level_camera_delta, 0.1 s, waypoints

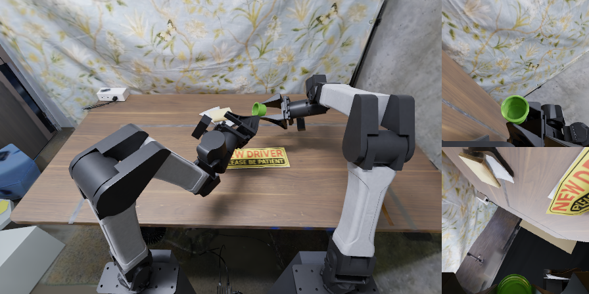R 127 421 571, -89 38 23, -2 49 -87, 42. L 87 424 502, 38 -15 91, 40 -86 -31, 72. Camera 623, -1 72 69, 100 2 0

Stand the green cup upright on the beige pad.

R501494496500500502493 L501497501500501499501
